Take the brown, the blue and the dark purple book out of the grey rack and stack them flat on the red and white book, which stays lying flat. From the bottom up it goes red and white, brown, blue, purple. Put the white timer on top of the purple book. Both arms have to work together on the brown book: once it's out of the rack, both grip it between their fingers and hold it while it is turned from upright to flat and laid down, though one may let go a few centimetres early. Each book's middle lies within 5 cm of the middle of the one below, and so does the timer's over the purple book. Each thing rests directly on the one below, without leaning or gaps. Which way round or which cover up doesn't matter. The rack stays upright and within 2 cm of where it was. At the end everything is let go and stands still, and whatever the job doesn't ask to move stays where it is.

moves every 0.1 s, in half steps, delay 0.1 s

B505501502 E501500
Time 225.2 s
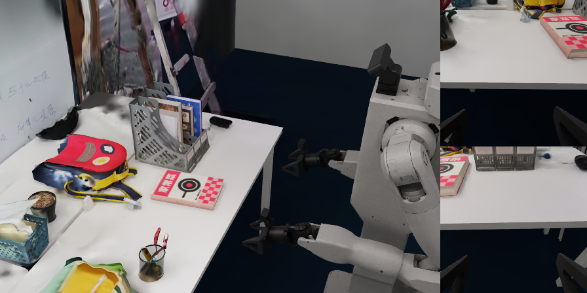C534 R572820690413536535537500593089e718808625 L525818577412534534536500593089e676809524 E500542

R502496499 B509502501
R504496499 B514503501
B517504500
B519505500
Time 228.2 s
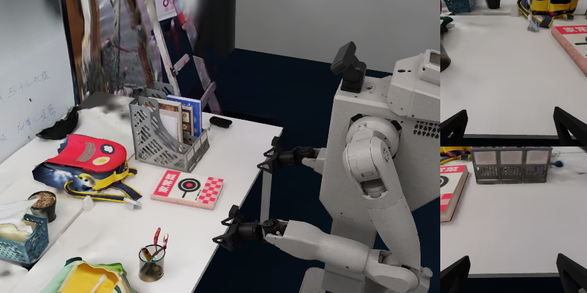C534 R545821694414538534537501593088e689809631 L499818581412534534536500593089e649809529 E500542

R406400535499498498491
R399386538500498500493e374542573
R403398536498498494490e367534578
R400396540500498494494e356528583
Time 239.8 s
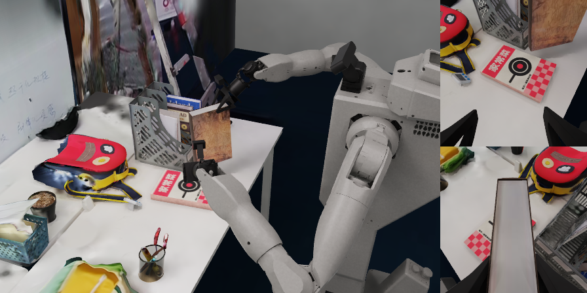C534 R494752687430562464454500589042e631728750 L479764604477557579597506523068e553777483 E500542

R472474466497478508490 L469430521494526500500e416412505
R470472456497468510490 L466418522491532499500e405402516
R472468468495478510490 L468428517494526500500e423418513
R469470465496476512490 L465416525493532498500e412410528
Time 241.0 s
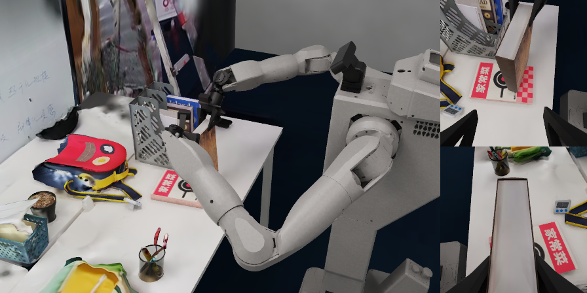C534 R484762666466562430411502545042e604727742 L471745617513564576598501482068e525752496 E500542

R484464481494486507490 L490464566492526501500e444450576
R483466483496490506490 L496478555494518502500e460468557
R486466482496492506490 L500488539499510503500e479484534
R489464483494492507490 L502498521
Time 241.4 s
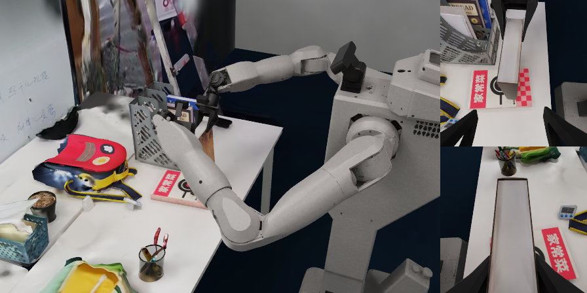C534 R482763664471563428408502539042e600727740 L470741627523567571595500469068e517745507 E500542

R490464485494492507490 L502510510
R492464484493492505490 L503514512
R490466485493492505490 L504512516
R489464487494494507490 L505508513
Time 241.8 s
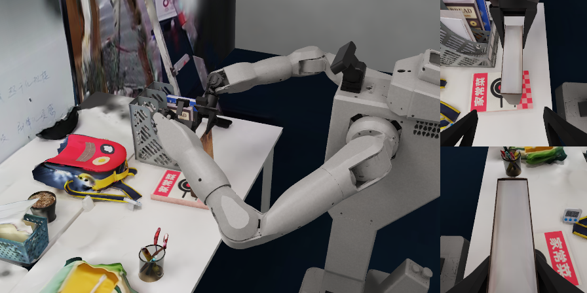C534 R482763662475562426406502534042e598727739 L470742629523567570595500469068e516745508 E500542

R490464491496496506490 L503506507
R493462492496498506490 L501502504
R493460492494498507490 L501502504
R493462492494500507490
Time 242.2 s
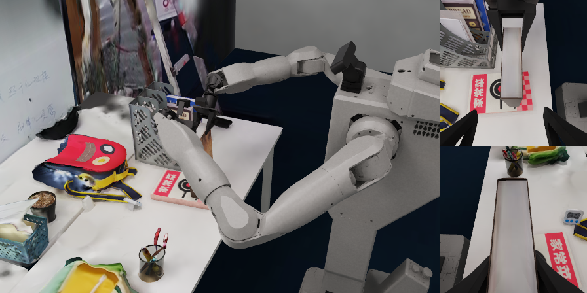C534 R482763662476562426406502533042e597726738 L470743630524567570595500468068e516746509 E500542

R493462492494500507490
R494468496495498504490
R496480500
R499492498
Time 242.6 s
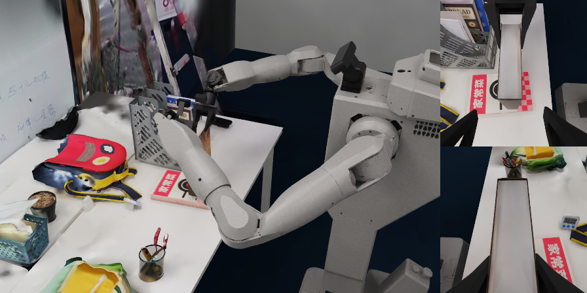C534 R481759661474560424405500532042e597726738 L471743630524567570595500468068e516746509 E500542

hold
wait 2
L504522520499502503495
L509544539499502503495
L515554548
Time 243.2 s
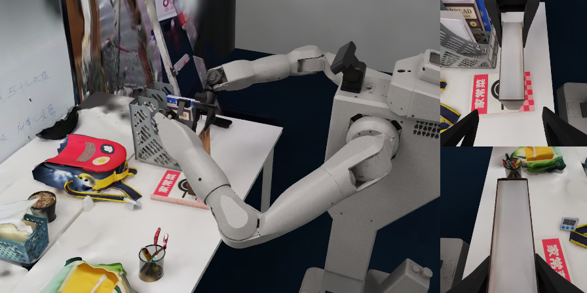C534 R480758661474560424405500532042e597725738 L470744632523567570595501468065e516747510 E500542

L519550542
L511536532
L508526525
L506520521
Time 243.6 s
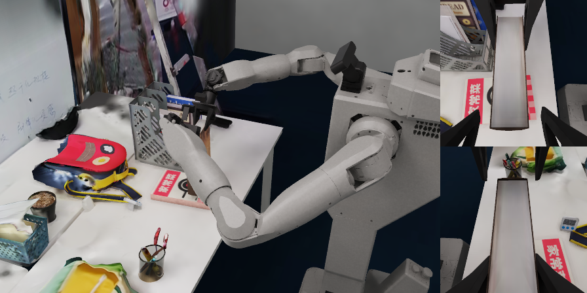C534 R481758661474560424405500532042e597725738 L473754640524567570595500467063e516752515 E500542

L503512512
L502510510
L502512510
L504512511
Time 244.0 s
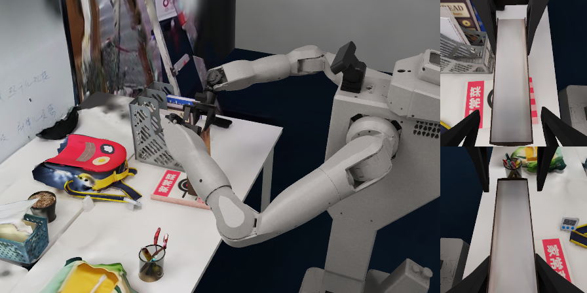C534 R481759661475560424405500532042e597725738 L474756643524567570595501467063e516753517 E500542

L504514511e498496501
L504514511e497494499
L503508507
L498496505
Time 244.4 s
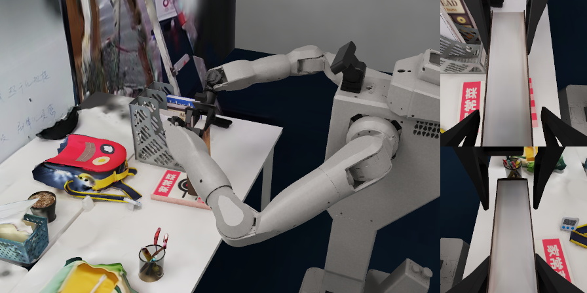C534 R481759661475560424405500532042e597725738 L476761645524568569594500467063e516753518 E500542

L497494503
L498496501
L498496501502500499460
L498496501502500499460
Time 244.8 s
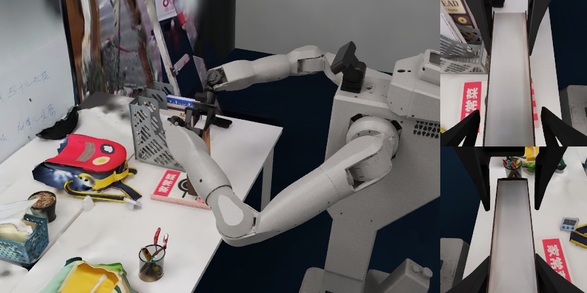C534 R481759661475560424405500532042e597725738 L475760646524568569594500467056e516753518 E500542

L500496500500500500460
L500498500500500500460
L500498500500500500460
L500498500500500500460
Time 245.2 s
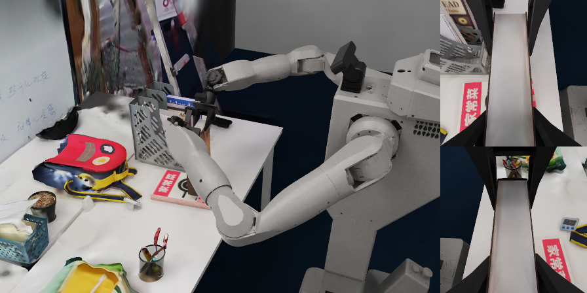C534 R481759661475560424405500532042e597725739 L475760646524568570594500467043e516753518 E500542

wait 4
R514502497506500515490 L514498497506500515490
R528500493510500530490 L528498493510500530490
R539506491510498537490 L535502491513498538490
R544518491509498535490 L537512490510498537490
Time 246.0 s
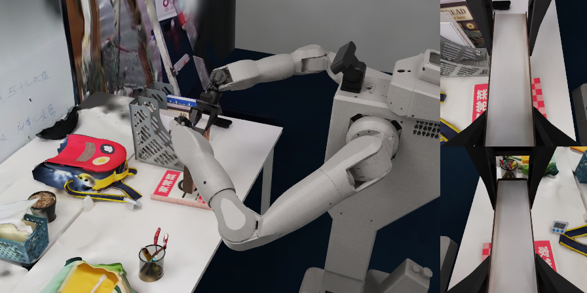C534 R483757660466559427406485531042e602726741 L477759645514567573594515468043e518755514 E500542

R541528495511500534490 L534522489510498537490
R540530493511500534490 L534526489510500537490
R536536492510500537490e555532515 L532530488510500537490
R534544493510498537490e554536511 L530536490510498537490
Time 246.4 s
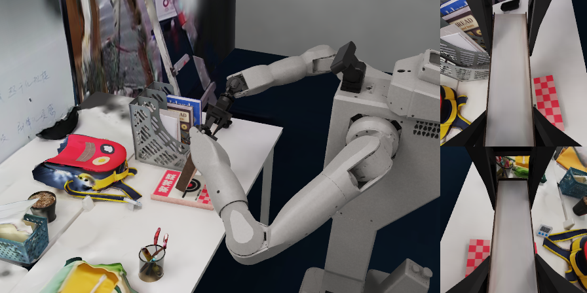C534 R490761659453554431413460528042e613729745 L484763644497563578587541471043e524759504 E500542

R536556492512498536490 L530546490510498537490
R536560494512498536490 L530552490512500536490
R533564496512500536490 L529556491510500537490
R530568495512498536490 L527558492511498539490
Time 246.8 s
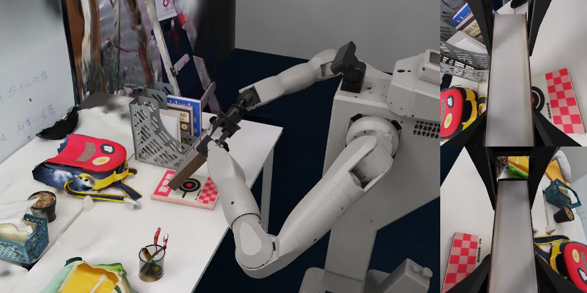C534 R496770658440545434426437523042e622735747 L490772643481553582573564476043e531763496 E500542

R528572493512498536490 L525562492511498539490e548536468
R528578495512498536490e536550494 L523568493510500537490
R521556498509500522490e526540494 L516546496507500523490
R520560496507500523490 L513544495505500524490
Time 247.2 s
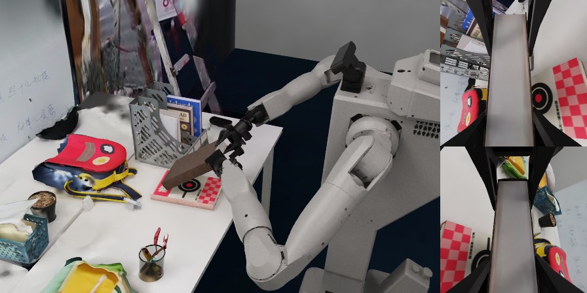C534 R500783657432536436442420517042e628741747 L494784642468541586557580483043e539769491 E500542

R514564497508500531490 L509550496506500532490
R513558499510500524490 L507546497507500528490
R514570497508500520490 L512554497506500521490
R509570501511500528490e512552482 L507556502508500531490
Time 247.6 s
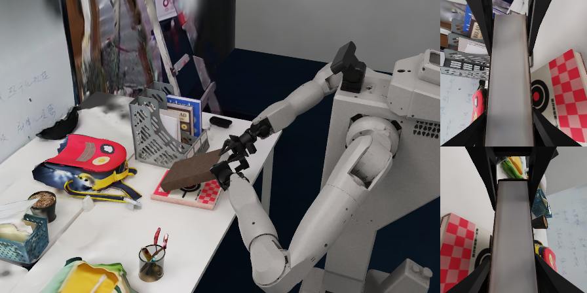C534 R503793656427527437456411513042e631748745 L497794641462532587543589486043e544773489 E500542

R508564499510498526490e514552481 L504550500507500529490
R513578499508500525490 L509560501506502526490
R511584500508500527490 L509564501507500528490e532538511
R509576501510500526490 L507558502508500525490e533540513
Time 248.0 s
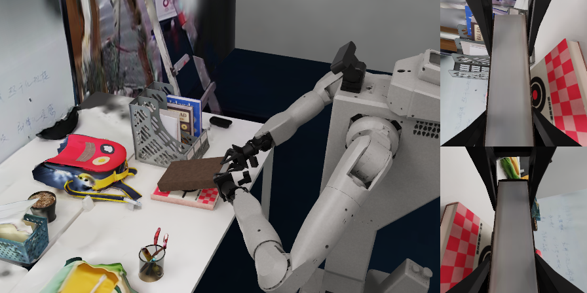C534 R503805656424516437473404508042e632756742 L498805641457520588526596491043e548778489 E500542

R507546497508500514490 L506534504504500516490
R506536500507500512490 L501524502503500514490
R506540498508500514490e504532483 L501524504504500516490
R509544494506500515490e505536481 L503528503505500517490
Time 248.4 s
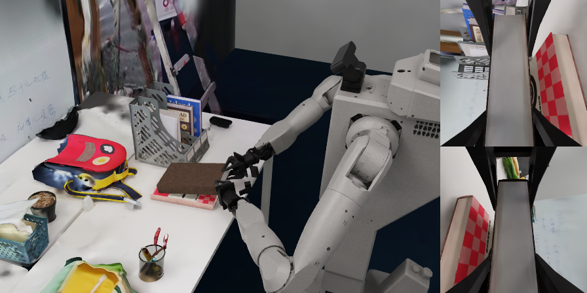C534 R503813657423511437483402505042e631761739 L498813642455512588516598495043e552783491 E500542

R509540496504500511490 L505526502503502512490
R508534499506500509490 L503520501502502510490
R506530500506500509490 L503514501501500508490
R509528496505500507490 L505514502504500509490
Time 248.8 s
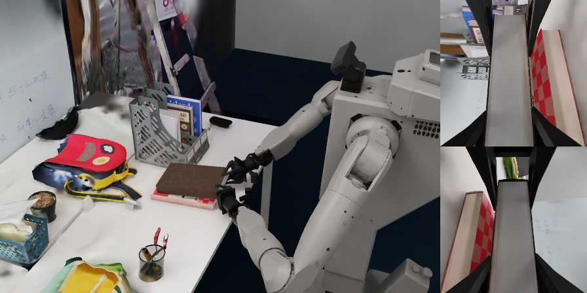C534 R503818657423506437490401503042e631765737 L498818642454508588510599496043e554785493 E500542

R511528496505500507490 L505514502503500507490
R509528496505500507490 L507514502501502508490
R510528494504500505490 L505512502501502508490
R510522494 L505506502
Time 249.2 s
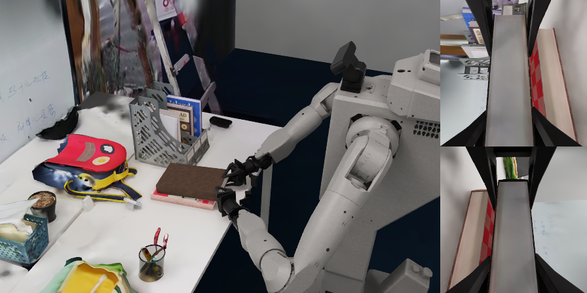C534 R503821657423504437494400502042e631767736 L498821642454505588506600498043e555786494 E500542

R511518496 L505502502
R509518496 L507500502
R511516496 L507500502
R509514496 L507500502
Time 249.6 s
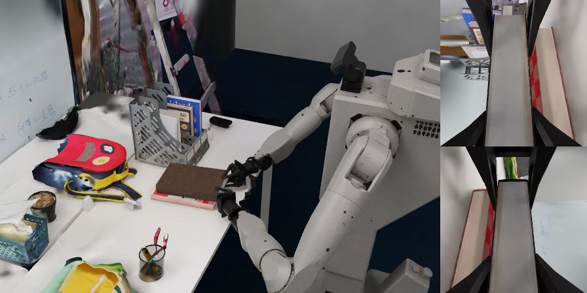C534 R503821657423503437495400501042e630767735 L498821642454504588505600498043e555787494 E500542

R506512500 L505500502
R503508501e507508497 L504500500
R502504499 L503502501
hold
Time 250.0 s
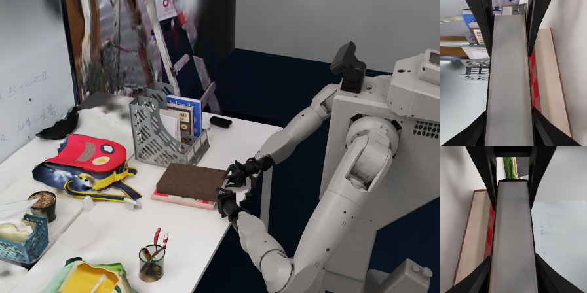C534 R504822657422503437495400501042e631768735 L498822642454504589504600498043e555787494 E500542

R504506499
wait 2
R506504498 L504500500
R509508496 L508502499
R508506499500500500537 L507502497500500500537
R503502501501500502537 L506500500500500500537
R502500499500500500532 L504498500501500497532
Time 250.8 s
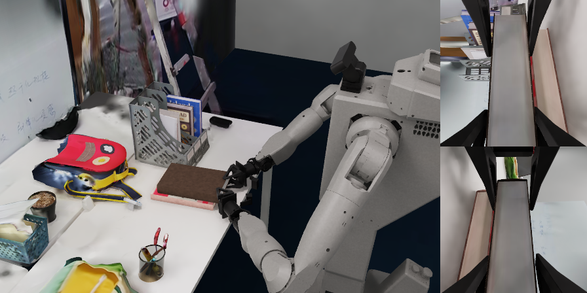C534 R504823657422504437495400500056e631769735 L499823641454504588503600497057e555787494 E500542

R502496499498500501512 L504496500503500497512
R500496500
R500496500 L501502497
hold
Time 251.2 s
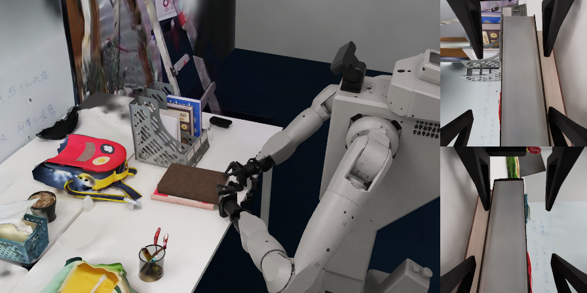C534 R504823657422504437495400499077e631769735 L499822642454504589502600497078e555787494 E500542

hold
R524500518 L511502479
R547500537 L522502457
R561502556 L528506441
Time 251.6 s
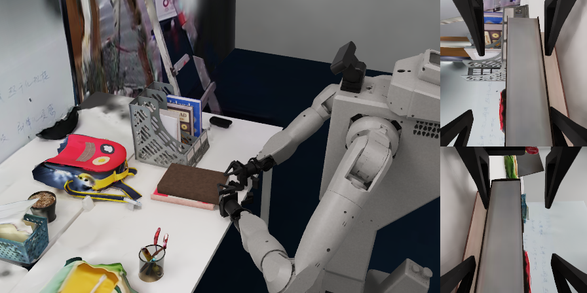C534 R506822658422503437496400500078e633768736 L500821640454503589503600498078e556786493 E500542

R545504543 L521508455
R536494542494504496495 L515504455497500497500
R535480546487508494495 L512498448497500493500
R541476555485510495500 L513494439497500493500
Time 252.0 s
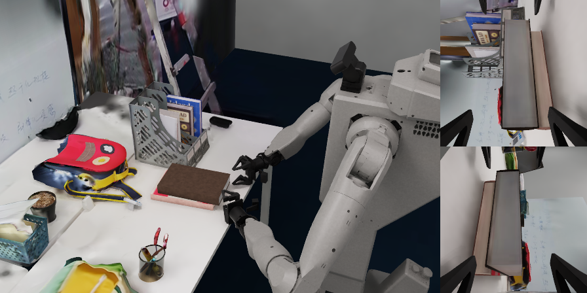C534 R515821667421503439494400503075e642763740 L505821631454504589505600498078e559782485 E500542

R526470567481518490495 L491496439492498484500
R511460567475522486495 L477496447490498474500
R504468537484512493500e532490505 L479490468494500485500
R500472532484512493496e529492502 L467484476492498486506
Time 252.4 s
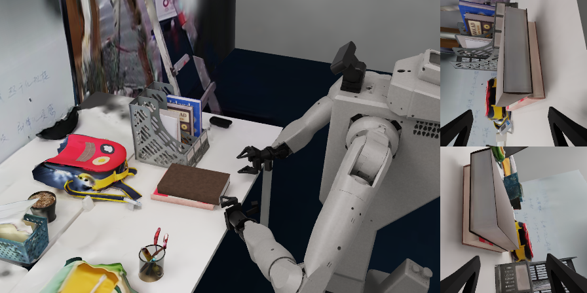C534 R519814680414499449490402518068e651757743 L503820621454514588518598494078e559774476 E500542

R501474536475518486500 L461488477490498476506
R499464541470522484493 L455482479491500471506
R495458552471524486495 L443478475490498474500
R488452552473524487494 L443480480490498474500e485480495
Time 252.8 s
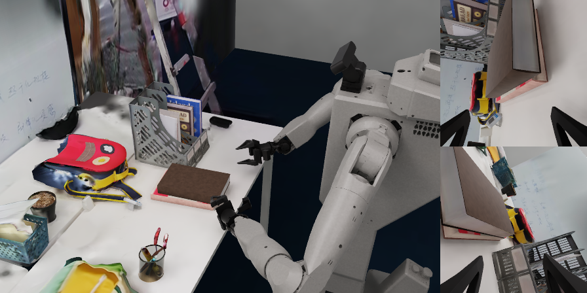C534 R518807687408498461486409538060e656754744 L496818617457528586536593488084e556769474 E500542

R488454546473522487500 L446482483490498474500e486486501
R490456545471522488494 L448484484492498473500
R488454546471522488495 L448492482489498472500
R487454544473522487494 L440484483490498474505
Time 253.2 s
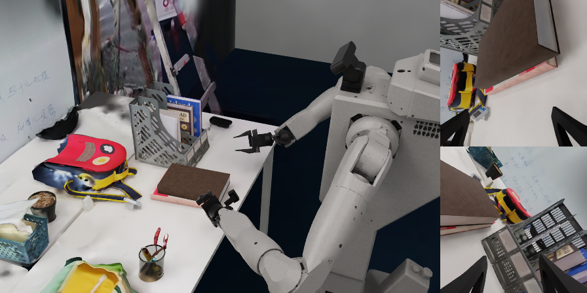C534 R516799697402501478486421560052e659750745 L487815614464543583555582482085e553766474 E500542

R485452545473522487500 L436478484490498474505
R483448545472522489500 L439480487490498474500
R483448545472522489500 L441480491492496473500
R485452545473522487500 L441480493492496473500
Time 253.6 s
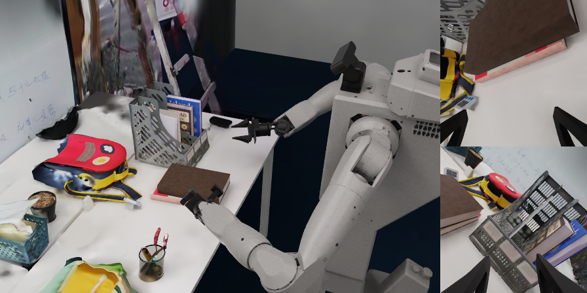C534 R513790707400508495491437577047e661746747 L475813610474556579570567476089e547763477 E500542

R485452543473522487500 L441482493492498473500
R485448543472522489500e503490503 L439482492492498473500
R483448543472522489500e501492502 L439482494492496473500
R485456543471522488500 L440482496492496473500
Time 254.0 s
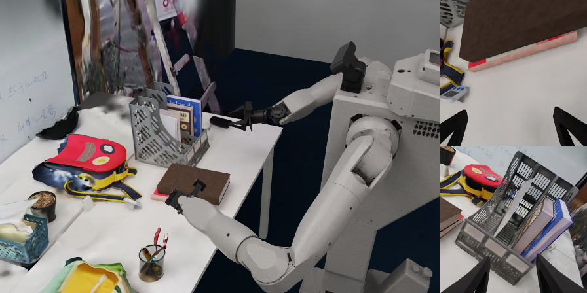C534 R508778717402516509501455589047e661743748 L465810608486566574583549473089e540763484 E500542

R490472540472522483500 L441482498491496471500
R483456543473522487500 L441484498491496471500
R476442548473522491500 L442482499492498473500
R472442550473522491500 L445490502492498473500e458504568
